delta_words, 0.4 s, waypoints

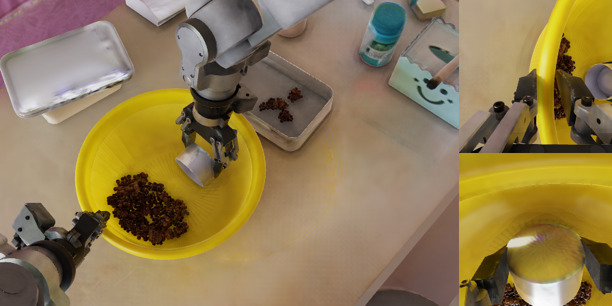R -45 813 414, -13 98 -15, 72 -1 -70, 64. L -192 765 291, 13 77 62, 57 -57 59, 20. Camera 853, 0 88 47, 100 0 0

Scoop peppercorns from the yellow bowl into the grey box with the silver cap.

R left 2 down 5 away 2 tipaway 0 close 41 L close 20
